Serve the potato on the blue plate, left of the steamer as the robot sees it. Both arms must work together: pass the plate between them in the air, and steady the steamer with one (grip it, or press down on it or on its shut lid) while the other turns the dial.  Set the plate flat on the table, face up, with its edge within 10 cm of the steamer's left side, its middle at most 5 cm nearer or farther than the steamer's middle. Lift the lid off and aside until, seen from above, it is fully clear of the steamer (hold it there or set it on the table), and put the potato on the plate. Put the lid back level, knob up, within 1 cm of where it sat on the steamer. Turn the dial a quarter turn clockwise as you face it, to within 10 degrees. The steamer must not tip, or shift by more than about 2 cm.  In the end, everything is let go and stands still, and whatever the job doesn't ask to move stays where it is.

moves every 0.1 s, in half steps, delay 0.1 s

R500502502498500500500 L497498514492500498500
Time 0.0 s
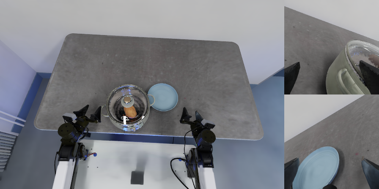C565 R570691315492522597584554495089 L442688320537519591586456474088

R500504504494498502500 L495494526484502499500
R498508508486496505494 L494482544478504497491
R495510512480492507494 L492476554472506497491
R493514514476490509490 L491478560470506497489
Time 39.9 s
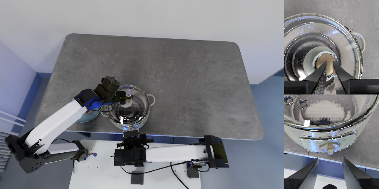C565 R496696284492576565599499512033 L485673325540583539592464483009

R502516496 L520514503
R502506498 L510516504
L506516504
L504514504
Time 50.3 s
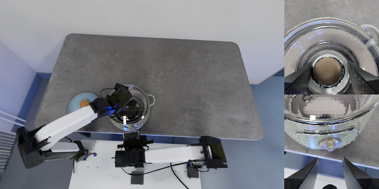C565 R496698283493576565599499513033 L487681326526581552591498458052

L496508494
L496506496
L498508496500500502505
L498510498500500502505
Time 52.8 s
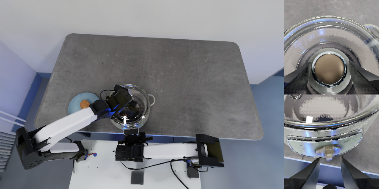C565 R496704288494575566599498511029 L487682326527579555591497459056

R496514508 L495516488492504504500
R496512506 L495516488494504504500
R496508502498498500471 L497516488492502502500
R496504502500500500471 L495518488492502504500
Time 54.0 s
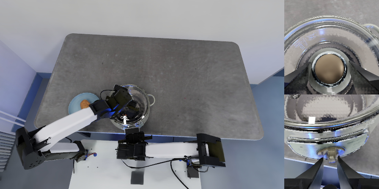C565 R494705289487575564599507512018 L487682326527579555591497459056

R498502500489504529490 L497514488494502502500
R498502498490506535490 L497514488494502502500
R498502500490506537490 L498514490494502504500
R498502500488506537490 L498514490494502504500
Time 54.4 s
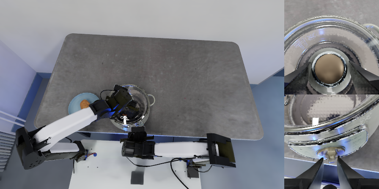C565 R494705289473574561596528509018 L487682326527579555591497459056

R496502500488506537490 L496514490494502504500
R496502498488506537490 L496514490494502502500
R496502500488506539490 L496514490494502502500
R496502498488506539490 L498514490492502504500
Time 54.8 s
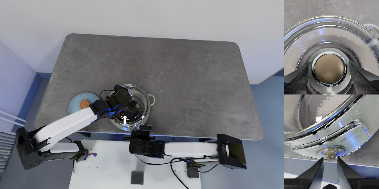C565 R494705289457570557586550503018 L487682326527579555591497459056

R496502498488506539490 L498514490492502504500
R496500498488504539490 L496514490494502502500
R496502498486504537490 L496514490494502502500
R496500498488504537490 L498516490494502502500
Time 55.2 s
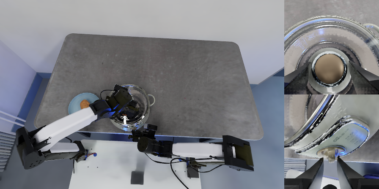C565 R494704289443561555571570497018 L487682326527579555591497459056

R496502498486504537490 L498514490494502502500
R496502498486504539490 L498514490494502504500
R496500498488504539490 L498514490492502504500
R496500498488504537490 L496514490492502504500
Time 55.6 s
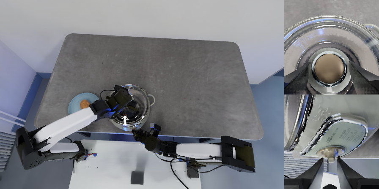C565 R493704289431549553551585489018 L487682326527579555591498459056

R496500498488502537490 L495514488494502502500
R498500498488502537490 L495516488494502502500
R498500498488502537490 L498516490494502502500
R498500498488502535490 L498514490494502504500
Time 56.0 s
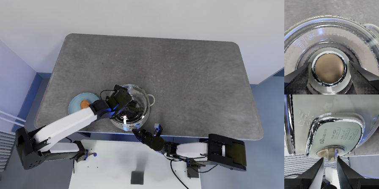C565 R493704289422534552529594482018 L487682326527579555591497459056

R498500498489502533490 L498514490492502504500
R498500496489502527490 L498514490492502504500
R498500498491500522490 L498514490494502502500
R498502498493500516490 L498514490494502502500
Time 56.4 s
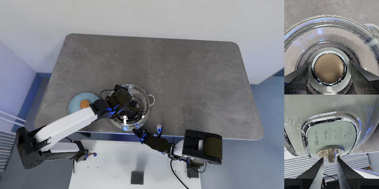C565 R493703289418521553510597477018 L487682326527579555591498459056

R498500498495500512490 L498514490494502502500
R498504498496498504490 L498514490494502502500
R498502498 L498514490494502502500
R498504496 L498514490494502502500
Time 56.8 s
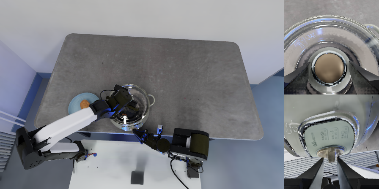C565 R493703289417518553505597475017 L487682326527579555591497459056

R498504498 L498514490494502504500
R498504498 L498514490494502504500
R498504496 L498514490494502504500
R498504498 L498514490494502502500
R500504498 L496514490494502502500
R498504496498498500508 L498514490494502502500
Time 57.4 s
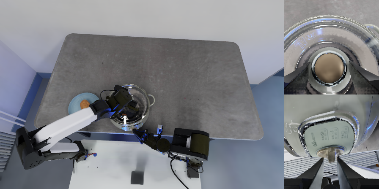C565 R493703289417518553505597475017 L487682326527579555591497459056

R498506496 L498514490492502504500
R500504494498500498515 L498514490492502504500
R502502492498500498515 L496514490494502502500
R513480475498498498509 L498502492494502502510
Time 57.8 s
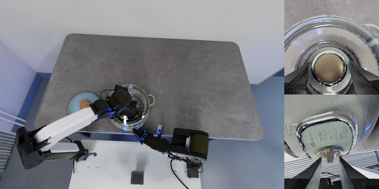C565 R493704289418520554506596474031 L487682326527579555591498459056

R518452457 L498492494494502502510
R512468465 L496494496494502504506
R515476479 L487472485
R517458483 L483446473
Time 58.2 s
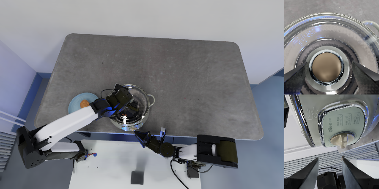C565 R496696284418519554505596474032 L486683324525583549591498458066

R511470487 L481440469
R504502490500496494500 L485448477508496496500
R498506490 L485464483510496498500
R496496492 L488466491510496498500
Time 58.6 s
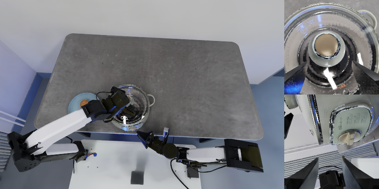C565 R498693284418521554507596474032 L483676316525585547590498456066

R494492492 L492468498510496496500
R494490492 L494470502510496496500
R496492494 L496470502510496496500
R496496494 L494470502510496496500
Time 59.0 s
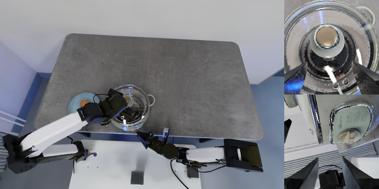C565 R498692283418519554506596474032 L481674313525585547590498456066

R498498496 L494470502510496496500
L496470502510496496500
L498472506510496498500
L498476510510496498500
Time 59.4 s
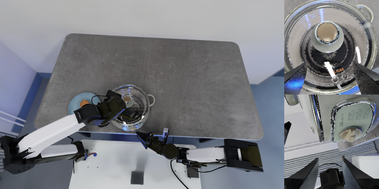C565 R498692283417519553506596474032 L480673311525585547590498457066

L501478514512496495500
L501478514512496495500
L503478514510496496500
L503478516510496496500
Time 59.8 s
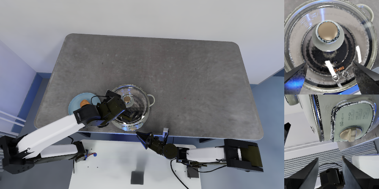C565 R498692283417519553506596474032 L479672311524584548590499457066

L505484512508498496500
L502490508506498496500
L500494504
hold
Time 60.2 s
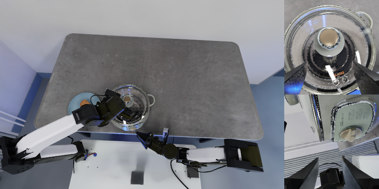C565 R498692283417519553506596474032 L480670313526582551591498458066

hold
hold
hold
hold
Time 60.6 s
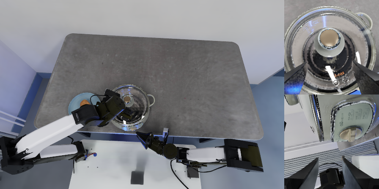C565 R498692283417519553506596474032 L480670313526582551591498458066

hold
hold
hold
hold
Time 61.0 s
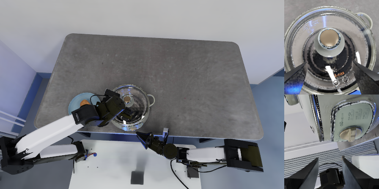C565 R498692283417519553506596474032 L480670313526582552591498458066

hold
hold
hold
hold
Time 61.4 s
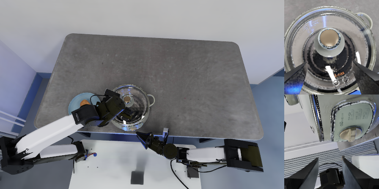C565 R498692283417519553506596474032 L480670313526582552591498458066

done
